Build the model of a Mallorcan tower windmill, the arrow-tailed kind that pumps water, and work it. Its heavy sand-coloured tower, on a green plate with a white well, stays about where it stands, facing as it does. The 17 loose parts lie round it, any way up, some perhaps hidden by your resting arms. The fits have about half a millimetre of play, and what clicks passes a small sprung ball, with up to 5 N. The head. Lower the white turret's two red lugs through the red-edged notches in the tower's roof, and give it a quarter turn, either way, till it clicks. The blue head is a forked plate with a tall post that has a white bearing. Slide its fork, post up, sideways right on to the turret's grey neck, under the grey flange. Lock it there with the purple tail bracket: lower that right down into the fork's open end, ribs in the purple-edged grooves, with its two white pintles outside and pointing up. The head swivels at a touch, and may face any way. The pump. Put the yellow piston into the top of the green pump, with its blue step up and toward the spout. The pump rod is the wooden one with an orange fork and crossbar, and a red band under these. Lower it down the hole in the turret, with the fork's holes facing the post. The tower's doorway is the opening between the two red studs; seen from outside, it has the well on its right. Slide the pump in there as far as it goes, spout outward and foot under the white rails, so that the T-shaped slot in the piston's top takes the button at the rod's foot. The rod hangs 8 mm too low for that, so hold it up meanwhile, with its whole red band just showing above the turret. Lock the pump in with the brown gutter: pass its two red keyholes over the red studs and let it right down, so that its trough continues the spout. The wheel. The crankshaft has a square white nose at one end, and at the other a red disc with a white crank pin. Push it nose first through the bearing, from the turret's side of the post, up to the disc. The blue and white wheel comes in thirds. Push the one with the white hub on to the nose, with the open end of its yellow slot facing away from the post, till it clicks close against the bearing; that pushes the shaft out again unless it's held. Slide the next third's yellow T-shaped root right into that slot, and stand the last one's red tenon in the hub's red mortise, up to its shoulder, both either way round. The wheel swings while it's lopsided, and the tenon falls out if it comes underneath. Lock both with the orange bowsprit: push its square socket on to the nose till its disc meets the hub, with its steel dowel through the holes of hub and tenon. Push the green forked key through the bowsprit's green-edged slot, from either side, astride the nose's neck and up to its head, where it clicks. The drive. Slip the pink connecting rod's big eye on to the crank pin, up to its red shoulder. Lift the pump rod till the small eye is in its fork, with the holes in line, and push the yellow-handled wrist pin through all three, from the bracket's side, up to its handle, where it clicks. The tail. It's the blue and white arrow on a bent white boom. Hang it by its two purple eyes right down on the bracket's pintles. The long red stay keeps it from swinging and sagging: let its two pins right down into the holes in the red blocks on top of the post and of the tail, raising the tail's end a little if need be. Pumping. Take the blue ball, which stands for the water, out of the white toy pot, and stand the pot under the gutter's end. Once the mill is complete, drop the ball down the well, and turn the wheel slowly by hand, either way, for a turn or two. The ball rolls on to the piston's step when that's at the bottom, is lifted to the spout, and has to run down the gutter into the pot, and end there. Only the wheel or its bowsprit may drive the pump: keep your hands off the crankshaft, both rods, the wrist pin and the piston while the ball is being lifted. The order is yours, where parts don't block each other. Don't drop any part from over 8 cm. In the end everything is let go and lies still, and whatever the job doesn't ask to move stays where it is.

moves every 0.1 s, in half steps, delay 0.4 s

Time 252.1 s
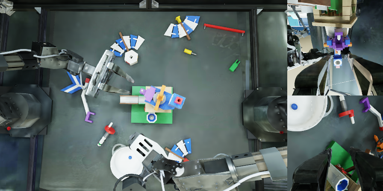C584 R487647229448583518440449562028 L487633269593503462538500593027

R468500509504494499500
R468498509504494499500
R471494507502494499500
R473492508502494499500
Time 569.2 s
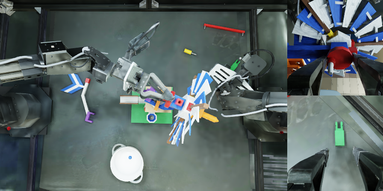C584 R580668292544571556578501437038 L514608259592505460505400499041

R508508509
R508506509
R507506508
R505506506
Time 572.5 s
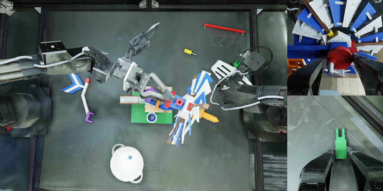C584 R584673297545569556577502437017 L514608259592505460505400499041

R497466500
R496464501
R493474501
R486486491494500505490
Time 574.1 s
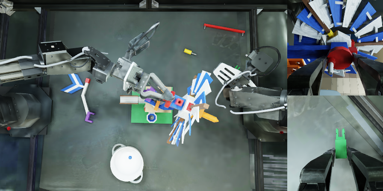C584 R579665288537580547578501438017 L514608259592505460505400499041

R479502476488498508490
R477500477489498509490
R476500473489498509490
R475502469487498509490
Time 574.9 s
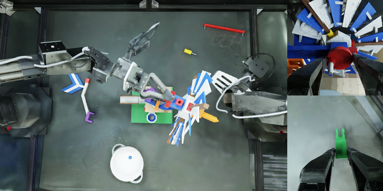C584 R574667278529589536579499439017 L514608259592505460505400499041

R475498471488496511490
R474498470487496509490
R474498467487498509490
R475498471488498511490
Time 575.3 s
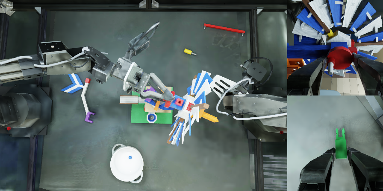C584 R572667274526592530579498439017 L514608259592505460505400499041

R477496470488496511490
R477494470488498511490
R475494469487498509490
R474494467487498509490
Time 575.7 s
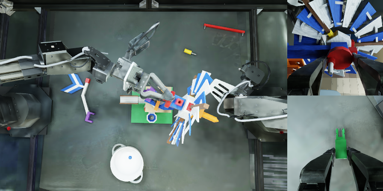C584 R570667269522595524580497440017 L514608259592505460505400499041

R475494474489498509490
R475494471489496509490
R474492470488496511490
R474492467488496511490
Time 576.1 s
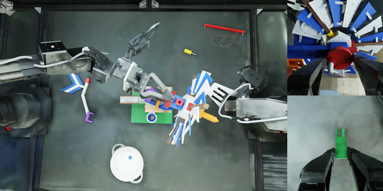C584 R567667263518597516580495441017 L514608259592505460505400499041

R474490467488498511490
R475492471488498511490
R475490471488498511490
R474488470488496511490
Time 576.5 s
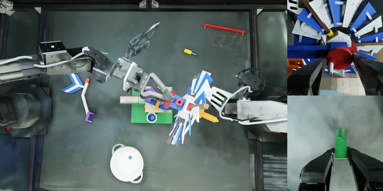C584 R565667258513599510582495442017 L514608259592505460505400499041

R474488467488496511490
R473488465486496512490
R473486465486498512490
R476488473491498511490
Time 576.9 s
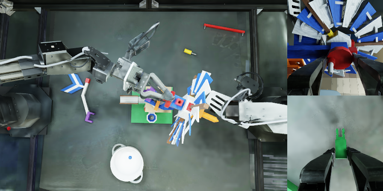C584 R563666254510599505582495443017 L514608259592505460505400499041

R476488473491498511490
R475486471491498511490
R474484470488498511490
R474482467486498512490
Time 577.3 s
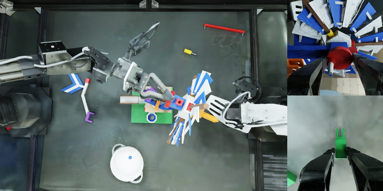C584 R561664248505600497583495444017 L514608259592505460505400499041

R474482467486498512490
R473482465488498513490
R474484470489498512490
R474482473489498512490
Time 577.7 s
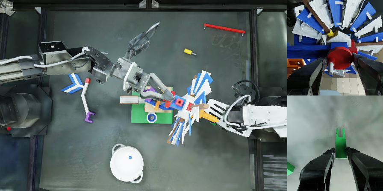C584 R559663243501600491584495445017 L514608259592505460505400499041

R474478473488500511490
R472476471488500511490
R471474470488500513490
R472476468488500513490
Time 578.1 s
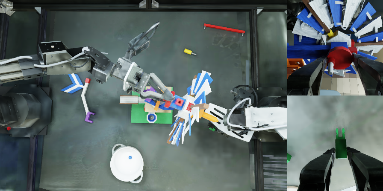C584 R557661239496599486584495446017 L514608259592505460505400499041

R470474468488500513490
R472478471488500511490
R472476471488502511490
R472474474488502513490
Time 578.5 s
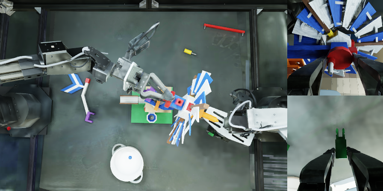C584 R555659234492598479584495446017 L514608259592505460505400499041

R471470472488504513490
R469468474488504513490
R471470472486504512490
R469468474488504513490
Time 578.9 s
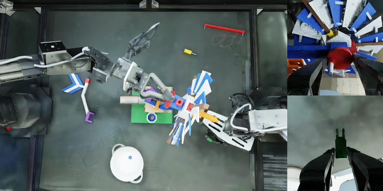C584 R552656229487595472584496445017 L514608259592505460505400499041

R472472477489502512490
R472470477489502512490
R472468477488504513490
R469464477488504513490
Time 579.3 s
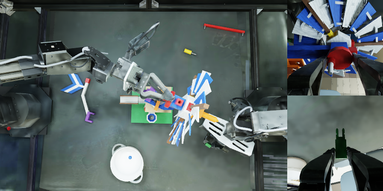C584 R549652226482593467583496444017 L514608259592505460505400499041

R469464477488504513490
R469464477488504513490
R469464477488504513490
R473468481489504512490
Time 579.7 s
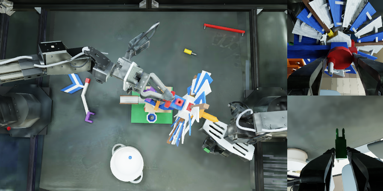C584 R547648222477589462581496442017 L514608259592505460505400499041

R471466482489504512490
R471462482488504513490
R470460481488506513490
R470460481488506513490
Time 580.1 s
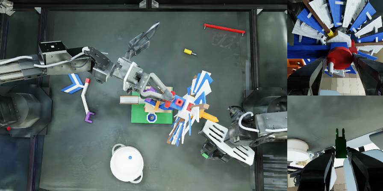C584 R544645218472586457580496440017 L514608259592505460505400499041

R469460479489506515490
R469458482488506516490
R475466487491504511490
R474466488491504511490
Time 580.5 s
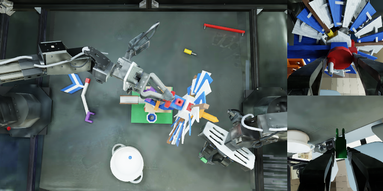C584 R541640216466581453579496438017 L514608259592505460505400499041

R473462487491504514490
R470458487489504515490
R471456485489506515490
R470456487489506515490
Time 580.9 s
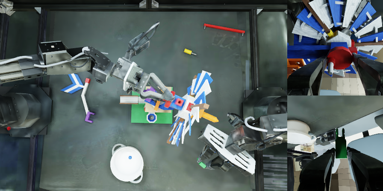C584 R539637213462577450577497436017 L514608259592505460505400499041

R471456485489506515490
R471454488489506515490
R472454490489506518490
R472452490489506518490
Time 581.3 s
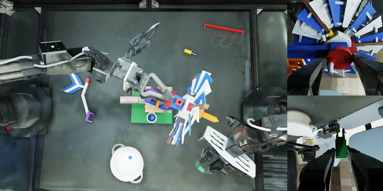C584 R536633212457573447576498435017 L514608259592505460505400499041

R474458491491504514490
R479468494494502511490
R483478496497502508490
R486482499498502507490
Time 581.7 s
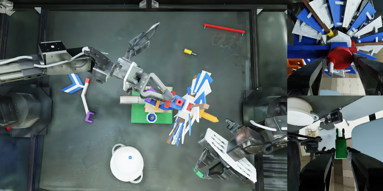C584 R533627210449566444573499432017 L514608259592505460505400499041

R487484501
R487486498
R489486499
R489488499
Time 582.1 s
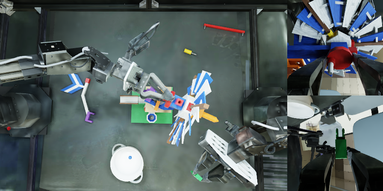C584 R532625209447563443573499432017 L514608259592505460505400499041

R494494500
R496498498
hold
R493488498497502503490
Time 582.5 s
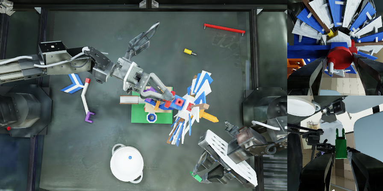C584 R531623209446562443573500431017 L514608259592505460505400499041

R490478495494504505490
R489472496492506509490
R488468495491506511490
R488464495492506512490
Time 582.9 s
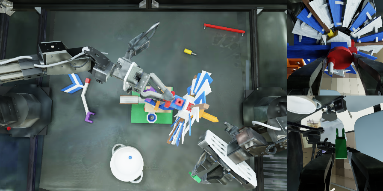C584 R530622209445561443572501431017 L514608259592505460505400499041

R490470495492504509490
R492468497492504509490
R490466501492506509490
R489462502492508512490
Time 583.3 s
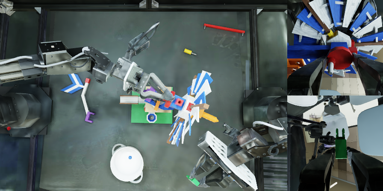C584 R528618208440555442570501428017 L514608259592505460505400499041

R490462501492506512490
R492462499492506512490
R490460501492506512490
R493470501495506510490
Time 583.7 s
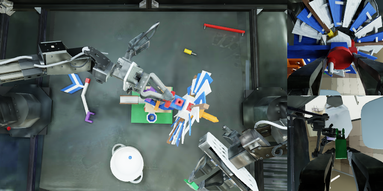C584 R525613208435550442567502426017 L514608259592505460505400499041

R494468502495506510490
R494466505494508511490
R492462507492508512490
R492462507492508512490
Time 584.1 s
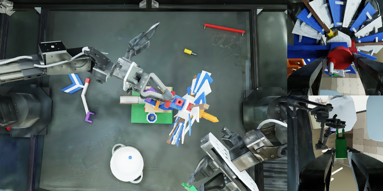C584 R523607208430543443564503423017 L514608259592505460505400499041

R491462505494508511490
R492460507492508512490
R495470504494506508490
R497472508494506508490
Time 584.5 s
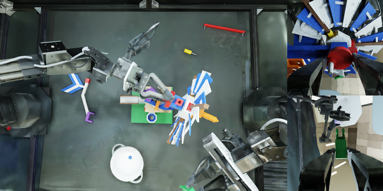C584 R522602209425536445560504420017 L514608259592505460505400499041

R497468508495508510490
R495464512494510511490
R495462512494510511490
R495462512494510511490
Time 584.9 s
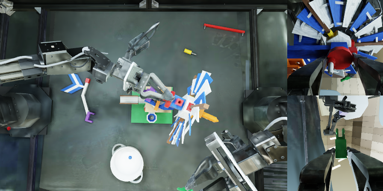C584 R520598210421531447557504418017 L514608259592505460505400499041

R495462512494510511490
R498474510497506508490
R499474511495508507490
R499470517494510508490
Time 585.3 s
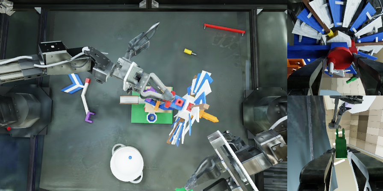C584 R518592212416524451551504414017 L514608259592505460505400499041

R499468517494512508490
R499466517494512508490
R499464520492512509490
R500466518492512509490
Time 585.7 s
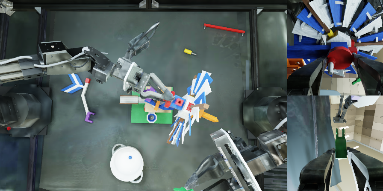C584 R517588214413519455546504411017 L514608259592505460505400499041

R500468521492512507490
R503470521491512505490
R503470524492514507490
R503470524492514507490
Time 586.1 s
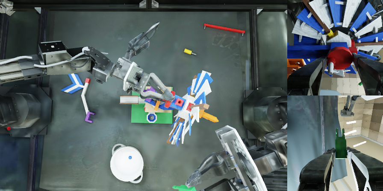C584 R516583217409513462539503408017 L514608259592505460505400499041

R503470524492514507490
R503474521494512505490
R505476524493512504490
R508478527491514502490
